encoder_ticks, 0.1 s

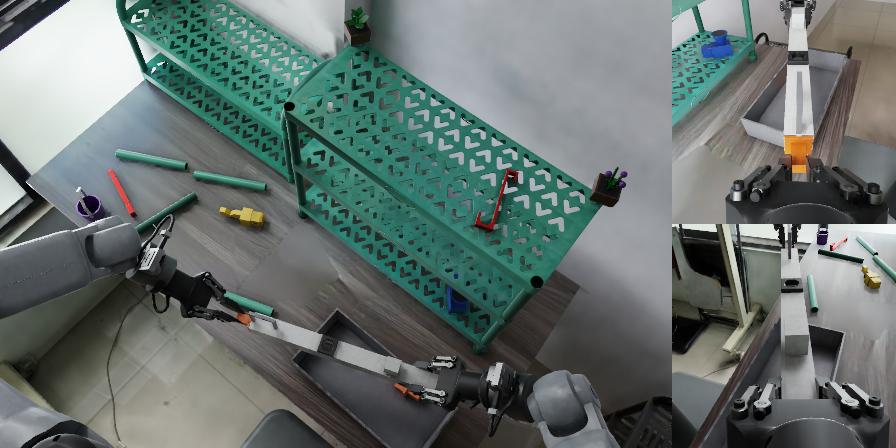R joints 11 46 -69 81 44 2 -59, 426 5 157, -25 73 -64, 95 32 0, 34. L joints 149 -7 -83 -100 -42 -12 47, 318 322 163, 26 -72 -64, -94 -33 -1, 17. Camera 155 -40 1320, 34 27 -90, 62 -79 0
2171,2577,1265,2968,2547,2075,1382,34,3743,1970,1104,905,1568,1907,2581,17

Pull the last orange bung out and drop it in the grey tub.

2171,2577,1265,2968,2547,2075,1381,0,3743,1969,1104,903,1569,1908,2579,0
